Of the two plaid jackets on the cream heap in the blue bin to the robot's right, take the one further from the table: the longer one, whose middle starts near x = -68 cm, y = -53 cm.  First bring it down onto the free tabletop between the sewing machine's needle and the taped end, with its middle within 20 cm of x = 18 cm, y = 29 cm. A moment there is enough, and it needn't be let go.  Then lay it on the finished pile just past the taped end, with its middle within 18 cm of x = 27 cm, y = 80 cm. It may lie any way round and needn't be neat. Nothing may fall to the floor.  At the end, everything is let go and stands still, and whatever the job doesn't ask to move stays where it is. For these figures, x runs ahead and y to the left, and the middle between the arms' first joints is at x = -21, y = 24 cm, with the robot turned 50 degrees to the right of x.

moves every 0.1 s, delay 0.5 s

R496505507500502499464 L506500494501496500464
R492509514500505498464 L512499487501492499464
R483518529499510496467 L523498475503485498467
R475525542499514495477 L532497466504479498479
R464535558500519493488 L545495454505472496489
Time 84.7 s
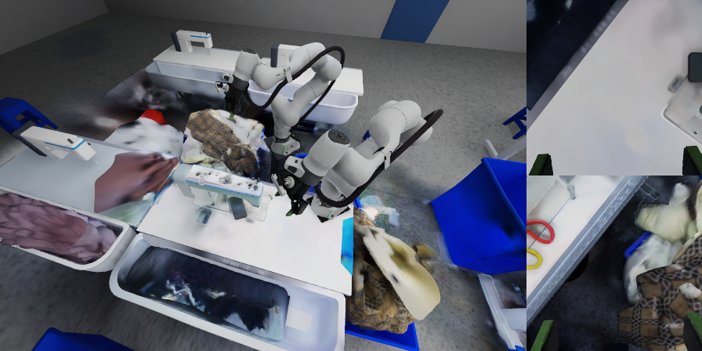C554 R448675490459589480456501590089e589628540 L518674339457588481459500591089e646630415

R457543568501522491500 L554493445506466495500
R453548574501524489500 L559492440507462495500
R450550577501525488500 L560492437507461494500
R448549579501525488500 L560492438508460494500
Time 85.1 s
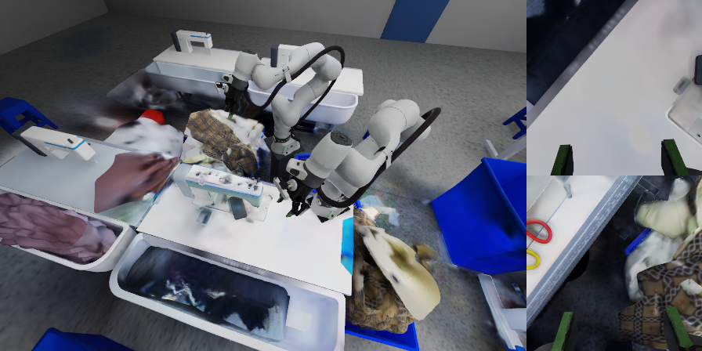C554 R446679495461590480462504592056e587626537 L522674334459589478450498586056e644629419

R447548580502525488500 L559493439508460494500
R446548580502525487500 L560493442508460494500
R446549580502525487500 L562493445509460493500
R446550580502525487500 L564493451509460493500
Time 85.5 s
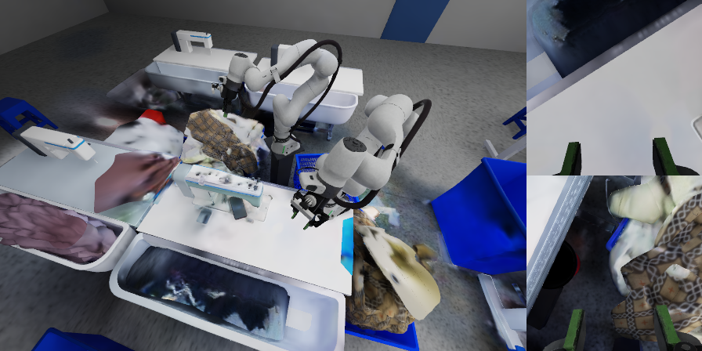C554 R435693516465593486487510599054e575615530 L541672315472591470420495560055e634625426

R445551579501525487500 L566493454509460494500
R445551579500526488500 L565493460509460497500
R444551580500526488500 L565494465508460499500
R446550579501526488500 L565494471508461501500
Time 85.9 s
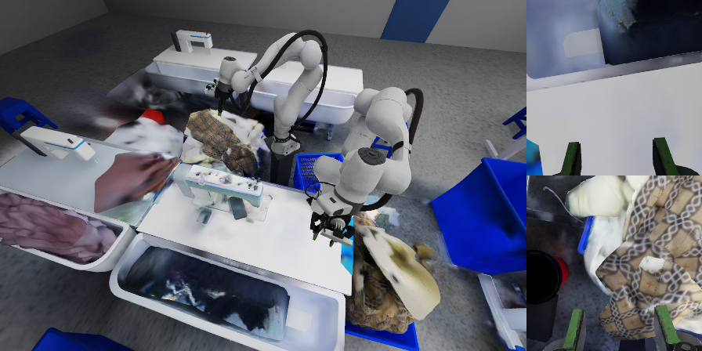C554 R425704535472596492509511599054e554606526 L557672300486594469404495528055e622619427

R447550577501526487500 L565494475507461502500
R453548569500528485500 L566494480507460503500
R457545562499530484500 L567494483507460504500
R457549561499524487500 L568494488507460504500
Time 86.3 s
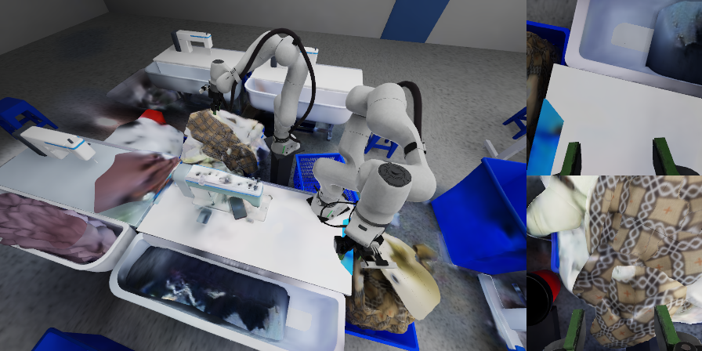C554 R412718556481598496535510593054e525604524 L576671288500597474401497488055e611611421

R457554562499517491500 L569495490508460504500
R461566560499510494500 L568495492508460505500
R465576555499506496500 L567495493508461505500
R472577542499502497500 L566495492507461506500
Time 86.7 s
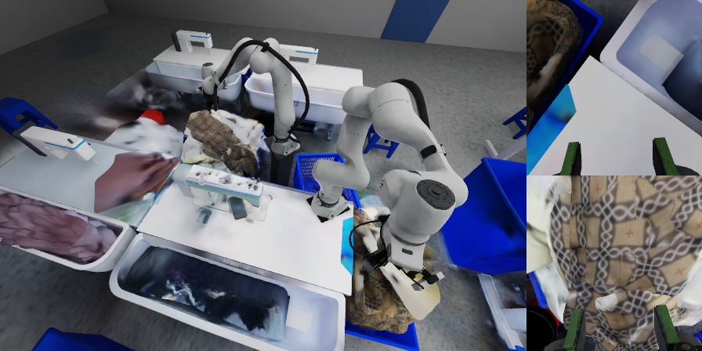C554 R401731576492600500560505580054e497612523 L596671282504598481413494450055e605607414

R477574531 L564495492507460506500
R480559522 L557495492507464506500
R482545517 L550495492506468506500
R484525512 L537495492505475505500
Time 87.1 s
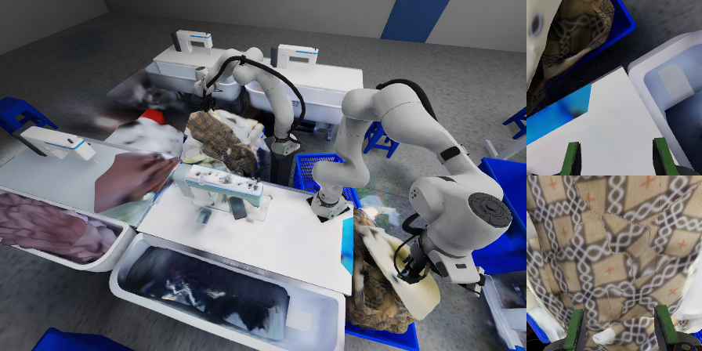C554 R392751594500600501572500570054e476629528 L621671280506599490444495417055e601604406

R486511509499499503500 L528495492504480504500
R488503507498499503500 L515495494503487503500
R490500505498500503500 L506494495502492502500
R492501505498500503500 L500494497502495501500
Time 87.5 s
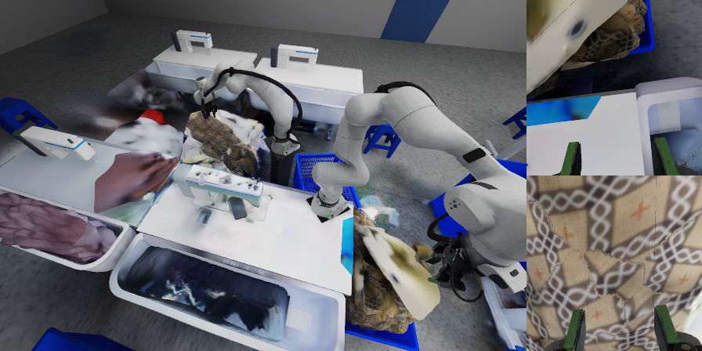C554 R390768600503600501572497569054e467640533 L638671280503600496473497404055e601603398

R493502504 L497494498501497501500
R495502503 L497494499501497502500
R497502503 L496495500
R498502501 L497496500
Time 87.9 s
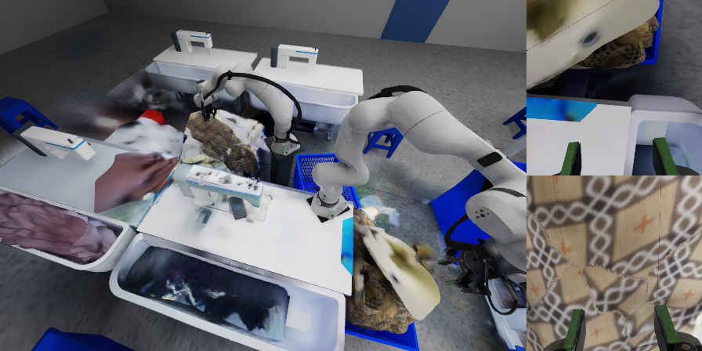C554 R388770601502600501572498570054e465644534 L646671278501600499488500401055e601602391

L498497499
hold
hold
hold
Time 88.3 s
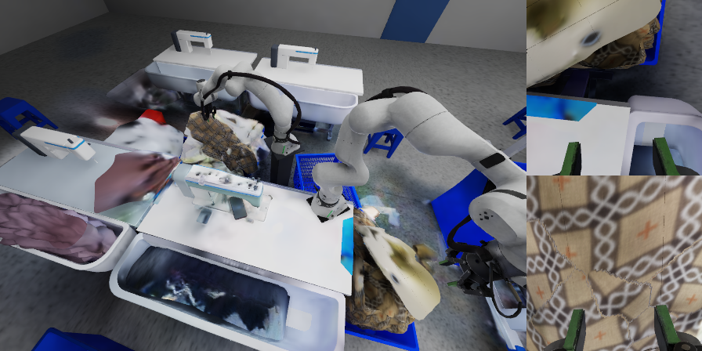C554 R387770602500600499572500570054e465645536 L645670278501600500490500401055e601602389

hold
hold
hold
hold
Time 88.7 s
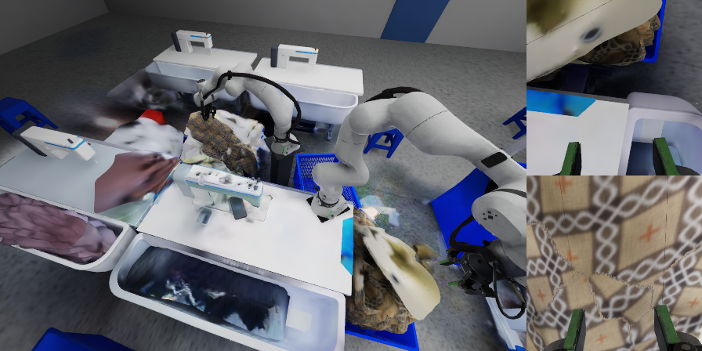C554 R386771602500600499572501570054e465646536 L645669278500600501491500400055e601602389

R502504499
R504509497
R506519495
R508527493
R510537492500499499500
R513544491
R513548491
R514550491
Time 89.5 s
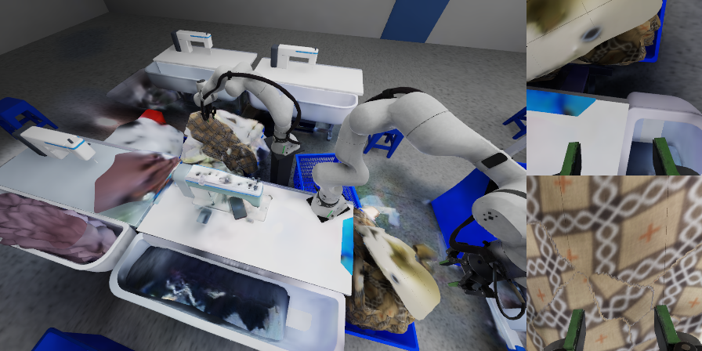C554 R387773601500600499572501570054e464647536 L645669278500600501491501400055e601602389

R510543494
R506536497
R502526500
R499519502
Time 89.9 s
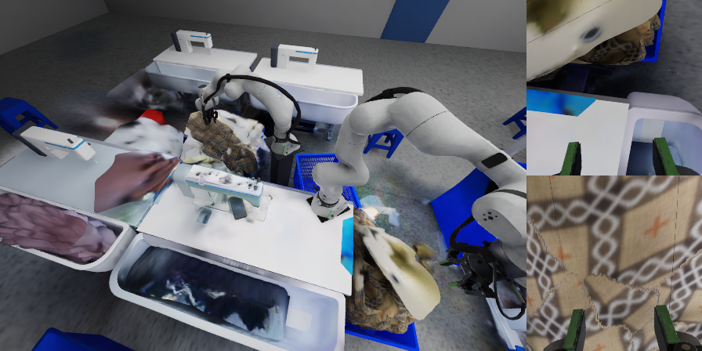C554 R389784598502600498571500570054e462651536 L645669278500600501491501400055e601602389

R497511503500499502460
R496505503500499502460
R496502503500500502460
R496501502500500502460
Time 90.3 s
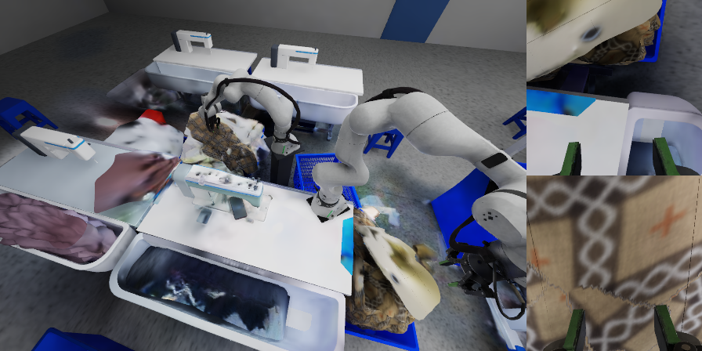C554 R393797596503600498571500570054e460656537 L645669278500600501491501400055e601602389

R497502500500500501469
R498503500500499501476
R498502500500500501476
R498502500500500501476
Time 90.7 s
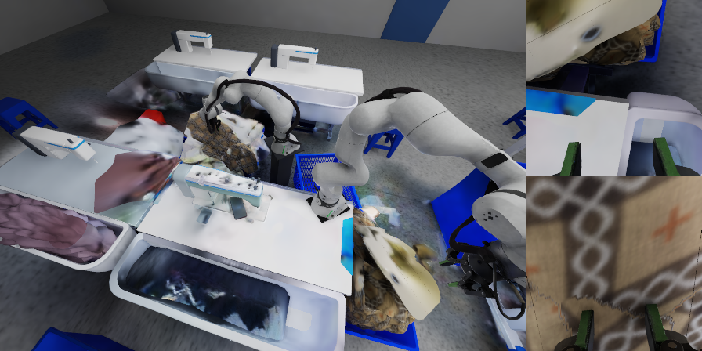C554 R393799597502600498571500570031e460659538 L645669278500600501491501400055e601602389

R499501500
R499501500
hold
hold
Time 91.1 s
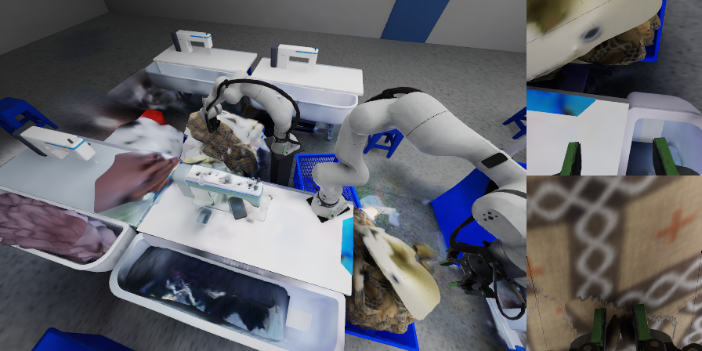C554 R392799597501600498571501570024e460659538 L645669278500600501491501400055e601602389

hold
hold
hold
hold
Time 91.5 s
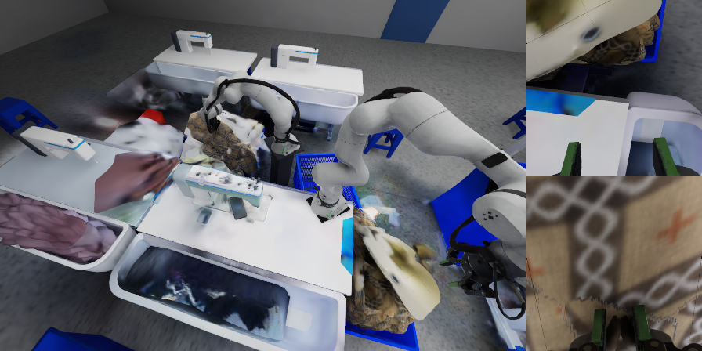C554 R392799597501600498571501570024e460659539 L645669278500600500491500400055e601602389

R500500500500500500518
R500500500500500499518
R500500500500500499518
R501501500500500499511
R502501500
R502500500
R502500500
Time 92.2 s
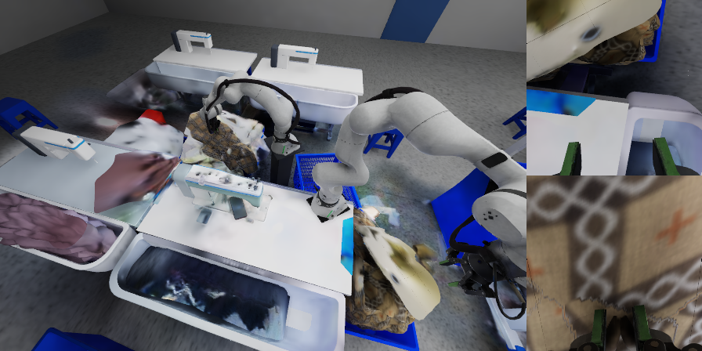C554 R392799597500600498571501570030e460659539 L645669278500600500491500400055e601602389

R502499500
R502499500
R502499500
R502499500
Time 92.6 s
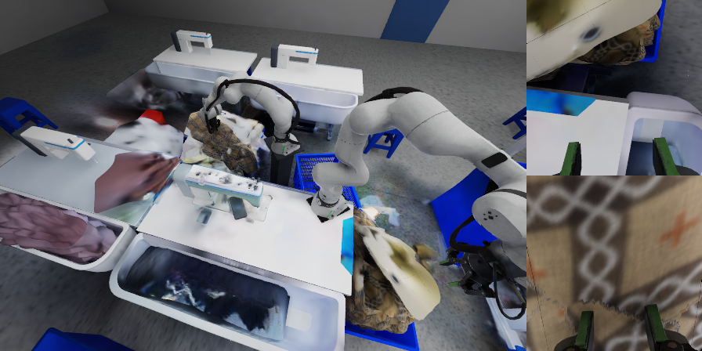C554 R391799597500600498571501570041e460659539 L645669278500600500491500400055e601602389

R502499500
R501495501
R500490503
R500495502
R500500502
R499501501501500500460
R499500501501500500460
R499500500501500500461
R499501499501500500472
R500501499501500500479
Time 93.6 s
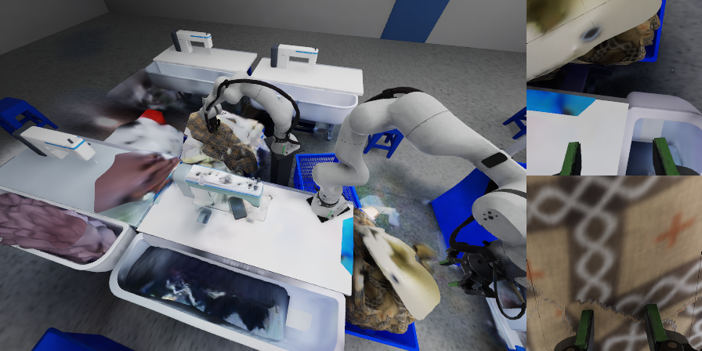C554 R392799597501600497571501570041e460659539 L645669278500600501491500400055e601602389

R500501499501500500479
R500501499501500500479
hold
hold
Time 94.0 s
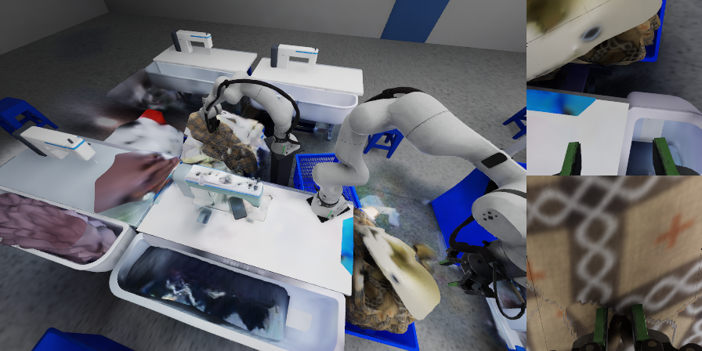C554 R392799597501600498571501570021e460659539 L645669278500600501491501400055e601602389

hold
hold
hold
hold
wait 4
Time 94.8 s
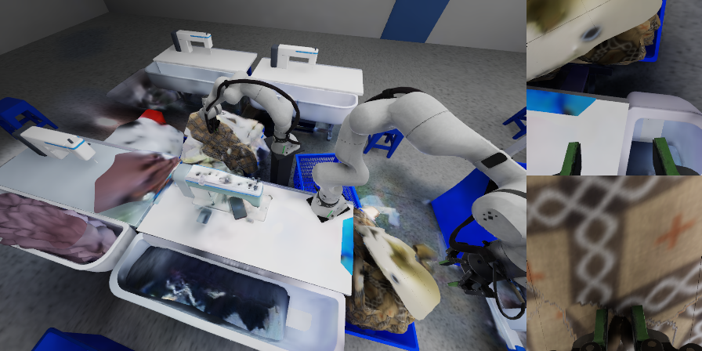C554 R392799597501600498571500570021e460659539 L645669278500600501491501400055e601602389

R500496501500500501490
R500493501501500502490
R500489501504500504490
R500485501505500506490
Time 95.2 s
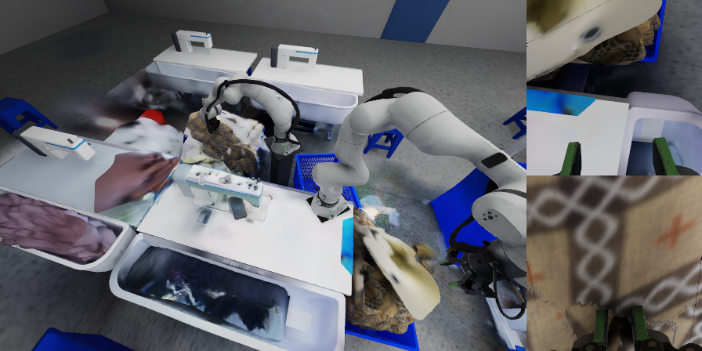C554 R392799597501600499571500570021e460659538 L645669278500600501491501400055e601602389

R501479499507500509490
R502474498508500510490
R502465497507500510490
R503458496505500509490
R504447495502500506490
